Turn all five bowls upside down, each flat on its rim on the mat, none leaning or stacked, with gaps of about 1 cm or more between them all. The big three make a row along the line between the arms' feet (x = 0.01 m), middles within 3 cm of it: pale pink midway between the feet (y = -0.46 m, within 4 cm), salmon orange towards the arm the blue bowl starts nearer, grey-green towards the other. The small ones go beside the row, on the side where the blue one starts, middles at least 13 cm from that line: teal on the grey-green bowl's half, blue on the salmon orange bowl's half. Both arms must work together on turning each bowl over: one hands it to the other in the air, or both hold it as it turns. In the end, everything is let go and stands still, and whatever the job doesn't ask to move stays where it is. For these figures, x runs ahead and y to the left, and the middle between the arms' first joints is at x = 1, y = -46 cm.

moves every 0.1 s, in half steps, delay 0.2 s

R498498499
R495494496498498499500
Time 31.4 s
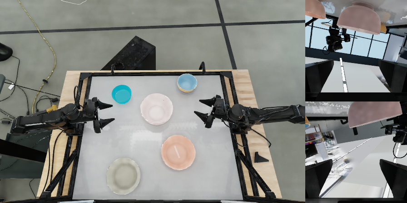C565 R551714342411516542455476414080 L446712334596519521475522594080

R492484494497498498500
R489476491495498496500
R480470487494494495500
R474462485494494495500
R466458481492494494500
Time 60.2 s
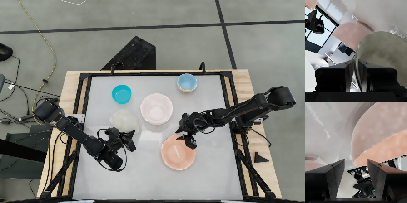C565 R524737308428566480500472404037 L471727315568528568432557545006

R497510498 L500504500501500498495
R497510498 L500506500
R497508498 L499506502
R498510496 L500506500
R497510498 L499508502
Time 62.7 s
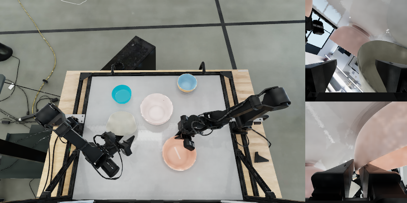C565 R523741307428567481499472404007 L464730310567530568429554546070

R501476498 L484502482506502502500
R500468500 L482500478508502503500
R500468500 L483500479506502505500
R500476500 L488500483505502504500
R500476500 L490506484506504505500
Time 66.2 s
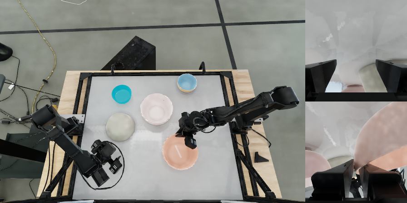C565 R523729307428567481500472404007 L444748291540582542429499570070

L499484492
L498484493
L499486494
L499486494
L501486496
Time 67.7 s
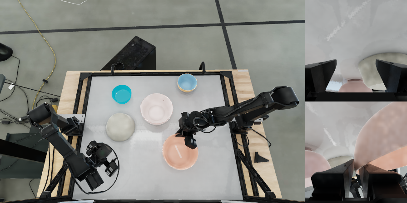C565 R523729307428567481500472404007 L442741288540581542429499570070

L504494498
L504494498
L504496498
L504496498
hold
L502498497
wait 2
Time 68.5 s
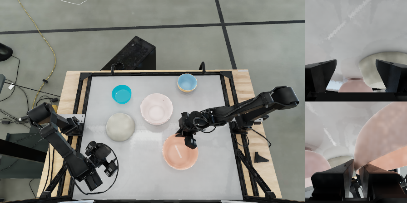C565 R523729307428567481500472404007 L442740288541581542429500570070

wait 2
R498492509503502505493
R495472532515506517493
R494446563531514529493
R499422593543522539493
R513402614554530545493
R532392624560540544493
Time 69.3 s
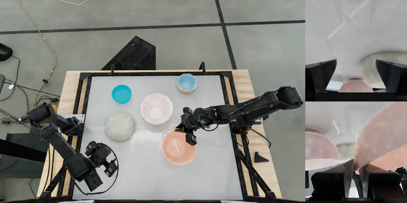C565 R522717321414551503493494400007 L442740288541581542429500570070

R554388629559548541493
R573394621556552536493
R586408608549552528493
R585426587538548520493
R573450562527540514493
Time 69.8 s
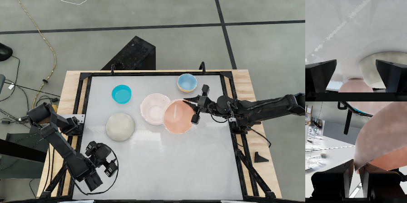C565 R535693348415513550455530416007 L442740288541581542429500570070

R548470535515526510493
R522490514505510504493
R503498502
hold
hold
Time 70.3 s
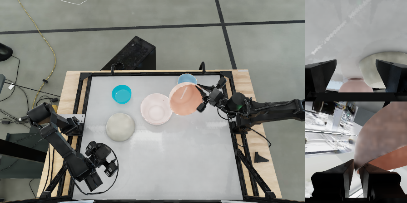C565 R546686357425500567438536430007 L442740288541581542429500570070

hold
L508498499498496496500
L537488488487484485500
L575476482473468469500
L614460480461450452500
L649442492451436439500
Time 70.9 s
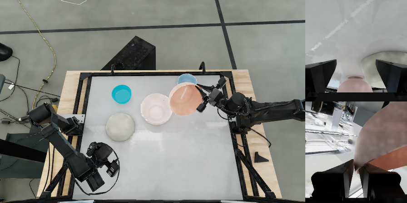C565 R546686357425500566438535430007 L449738286544580539422513562070

L674422512444426428500
L686402539442420419500
L689382574438414411500
L679368609439412406500
L656360638443414404500
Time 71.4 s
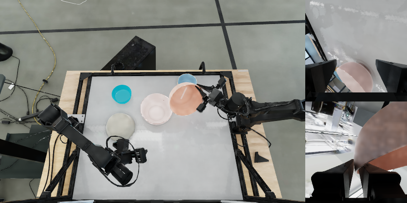C565 R546686357425500566438535430007 L491718292566563541436576488070

L626358657448420404500
L593364664454428406500
L561380659463438415500
L534402638471450429500
L517428605479464446500
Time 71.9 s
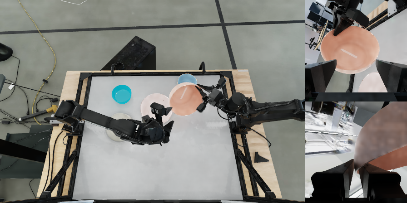C565 R546686357425500566438535430007 L520685331567529568531573439070

L508456562489478466500
L503484525497492488500
hold
hold
hold
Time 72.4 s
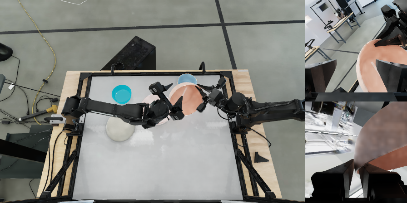C565 R546686357425500566438535430007 L523675345560519577558556441070

hold
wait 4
L503506505500496500468
L507512511502494501468
L509516512503492502479
L510516510503494502500
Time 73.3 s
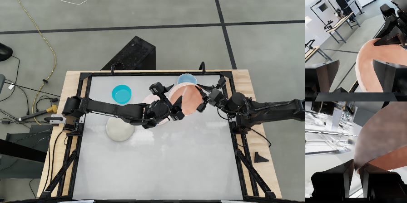C565 R546686357425500566438535430007 L523677346559519579559557442042

L508512509503494502500
L507510508
L504504508
L503504510
L504506511
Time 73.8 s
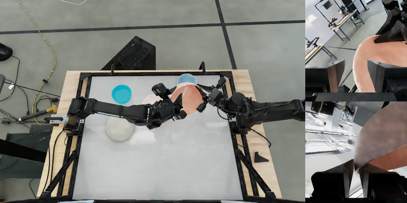C565 R546686357425500566438535430007 L525679348555518581560558446039

L504508508
L503506510
L504506508
L505506507
L504506508
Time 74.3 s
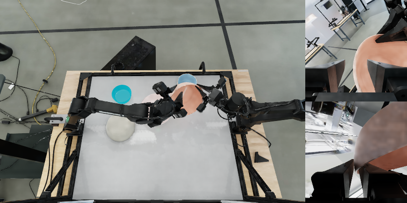C565 R546686357425500566438535430007 L526681350555518581560558446039

L504506508
L501504508
L502506507
L504506508
L504506508
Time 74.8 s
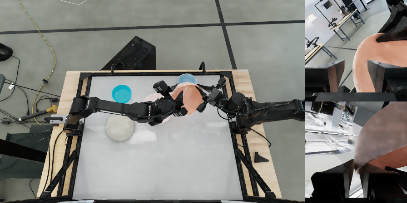C565 R546686357425500566438535430007 L526682352555518581560558446039

L502506507
hold
hold
hold
hold
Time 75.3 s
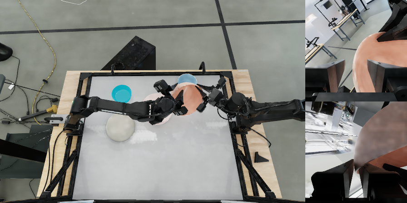C565 R546686357425500566438535430007 L527683354555518581560558446039

L500502500500498500462
L500500500500498500462
L502500501500500500475
L500500500500500500494
L501502498500500500494
L501500498500500500494
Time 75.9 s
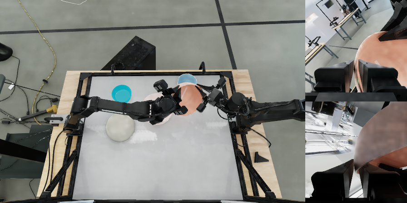C565 R546686357425500567438535430007 L526683354554518582561559447007

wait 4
R502500501500500500531
R500500500500500500531
R500500500500500500525
R500500500501500498507 L495496503
L498498503
hold
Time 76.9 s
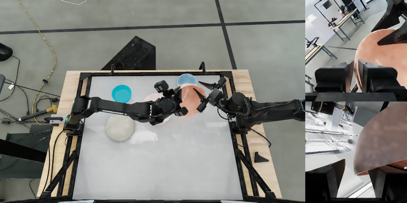C565 R546686357425500566438535430037 L527683353555519581560559446006

hold
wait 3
R509498492
R516496482
R520496478
R520496478
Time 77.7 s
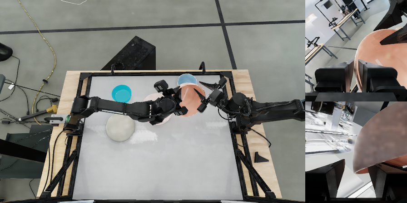C565 R547685355425500566438535430037 L527683354555518582560559446006

R522496479
R520496480
R519494479
R518494481
R518488484495502503500
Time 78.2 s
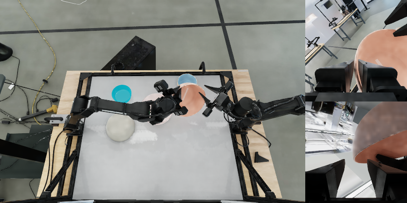C565 R552684350425499566438536430037 L527683354555518582560559446006

R517484488492504507500
R512486494493504505500
R505482504491506508500 L508506493503506505495
R499476507489506511500 L515512484509510512495
R498472509485508516500 L520514480510514516495
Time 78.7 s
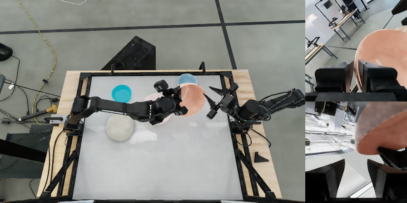C565 R556680348427499568435530430037 L527683354555518581560559446006

R498478509490506513500 L518512484509512512495
R498480509490506513500 L517512485509510512495
R497478510490506513500 L518514484510512513495
R495480509491504511500 L517510485510510510495
R498490506495502506500 L518510484510512510495
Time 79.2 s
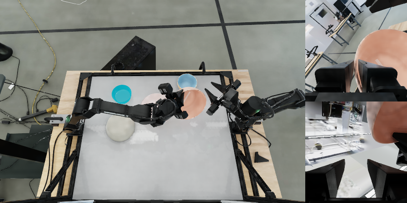C565 R556673350431497573428513432037 L531687349561519577546571446006

L518514484510512513495
L520514480512514514495
L518512484511512511495
L518510484513510510495
L518512484513512510495
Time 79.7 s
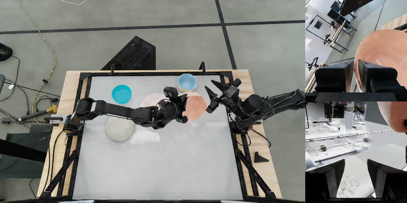C565 R556672351432497574427510433037 L536689345567518572533580449006

L520516480513514513495
L518512484511512511495
L518510484513510510495
L518512484514512511495
L521514483514512511495
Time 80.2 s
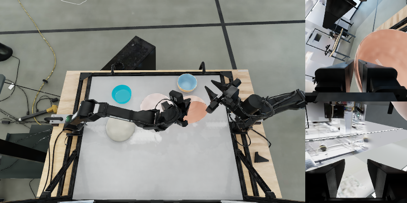C565 R556672351432497574427510433037 L540693341572517567520587455006

L518512484511512509495
L518510484511512509495
L519510482515512510495
L519514482517512511495
L516512482514510508495
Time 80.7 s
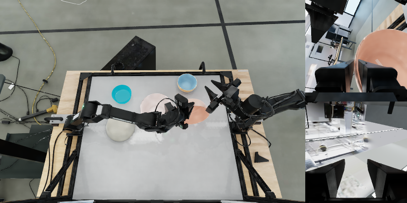C565 R556672351432497574427510433037 L545696337577517561508593464006

L516510482512512507495
L519510482514512508495
L521512483517512511495
L517510485514510508495
L517510485515510507495
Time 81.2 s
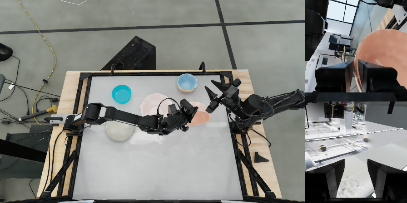C565 R556672351432497574427510433037 L549699333582516555497597476006

L518510484516512505495
L520512480519514508495
L516512482515510507495
L518510484513510505495
L518512484516512505495
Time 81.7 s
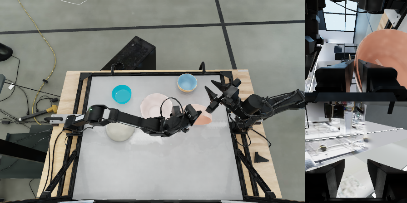C565 R556672351432497574427510433037 L554702328586514549489599491006

L520512480519512508495
L515508487513508505495
L514508485513508505495
L516512482516512505495
L520514480521514506495
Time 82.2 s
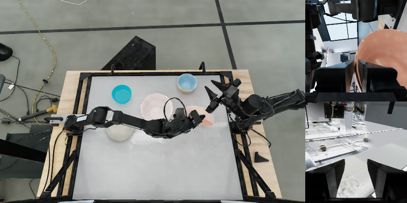C565 R556672351432497574427510433037 L558704325589512543485599503006

L515508487515508504495
L515506484514508501495
L516510482518510504495
L519514479521512506495
L514510485515510504495
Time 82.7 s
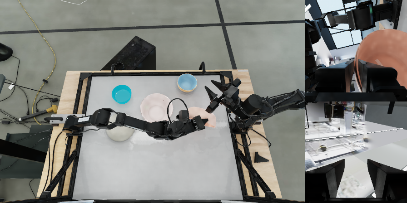C565 R556672351432497574427510433037 L562708320593510536482596520006

L513508487514508501495
L515510487516508502495
L518510484518508504495
L515510484514508501495
L509506489510506500495
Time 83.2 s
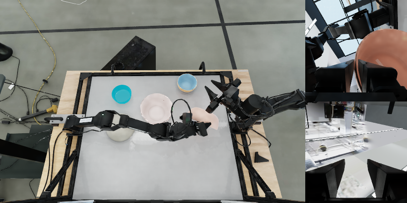C565 R556672351432497574427510433037 L566710317595508530481592535006

L509506492509506502495
L509504492512506501495
L510504490512506501495
L509506492510506500495
L509504492508504499495
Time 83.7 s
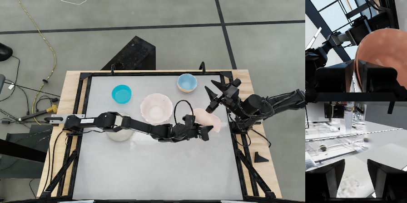C565 R556672351432497574427510433037 L568712314596507526482588544006

L508506493507504501495
L508504493507504501495
L507502495507504501495
L506504492507504501495
L506504492507504501495
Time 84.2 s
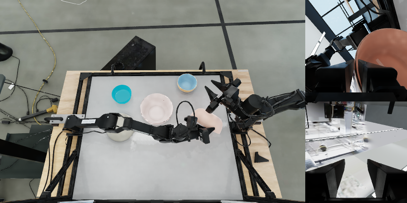C565 R556672351432497574427510433037 L570713312597506523483585551006

L507502495507504501495
L507502495507504501495
L506504492506504499495
L506506492507502501495
L506502492507504501495
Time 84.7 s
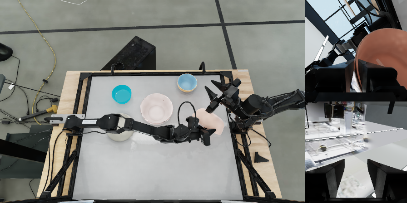C565 R556672351432497574427510433037 L571714311598505520484582556006

L507500495506504499495
L505502497
hold
hold
hold
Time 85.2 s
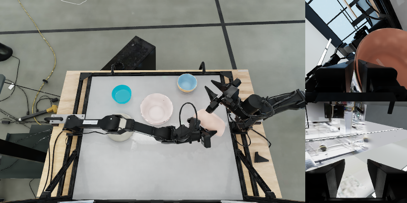C565 R556672351432497574427510433037 L573715309598504518486579559006

hold
L500504500504500498495
L500510500
L502516501504500498495
L502516504504500498496
L502512501
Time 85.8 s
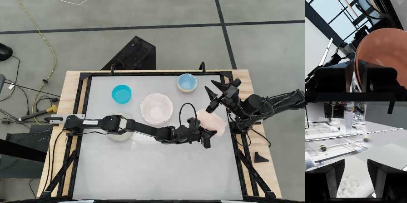C565 R556672351432497574427510433037 L573717309598503518487578561006

L500508500504500498496
L500508500
L502512501504500498496
L502510501
L500508503504500498495
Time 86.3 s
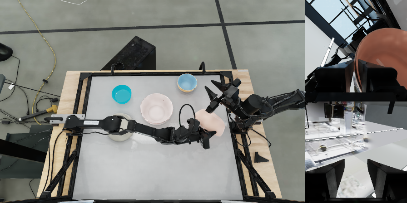C565 R556672351432497574427510433037 L573719310598501518488577563006

L500508500
L502510501502500497496
L502512501
L500512503504500498496
L500512503
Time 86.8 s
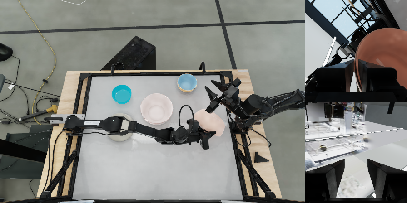C565 R556672351432497574427510433037 L573721310598497518490575565006

L500510503
L500506503
L499508502
L500506503
L500510500
L500506500
L500506500
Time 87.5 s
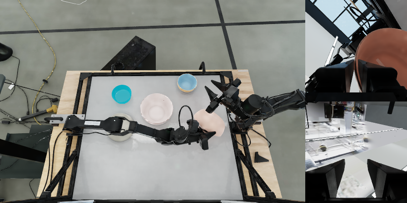C565 R556672351432497574427510433037 L573721310598496518491574566006

L500504503
L499504502
hold
hold
hold
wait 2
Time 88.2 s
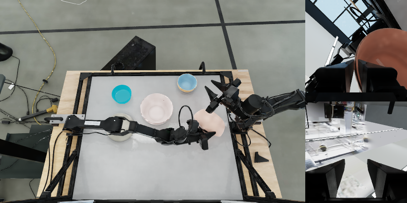C565 R556672351432497574427510433037 L573721310598496517491574566006

L488502499503498502540
L478506496503498505540
L472504493502500507540
L471486488505502504536
L470488489505500504523
L472492491505500504511
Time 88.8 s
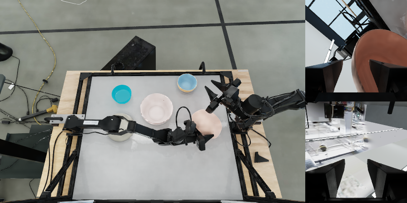C565 R556672351432497574427510433037 L568725309598503518486572568059

L472492491505500504500
L473490492505500504500
L476494492508502506500
L477500490511502509500
L477504490514502508500
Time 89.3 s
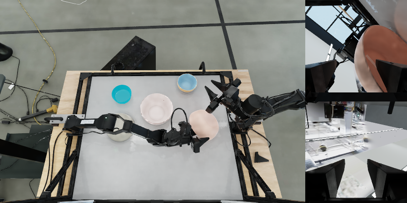C565 R556672351432497574427510433037 L561726308598508518481568571070

L484500495509500505500
L488500493513502505500
L491508493518502509500
L489514491521504512500
L495504493513502505500
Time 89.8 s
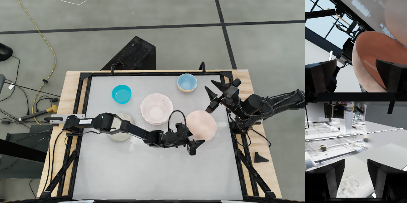C565 R556672351432497574427510433037 L557731306597515518476556579070

L495504493513504505500
L495510493517504511500
L493516492520506513500
L492516497520504513500
L492514494520506513500
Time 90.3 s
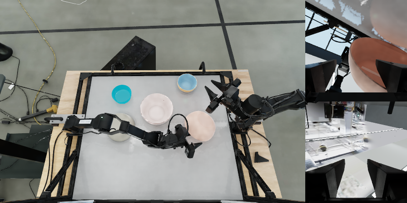C565 R556672351432497574427510433037 L555737305596523518474541587070

L492514494519506512500
L492514494517506514500
L492514497519508515500
L492514497519508515500
L494512495519510515500
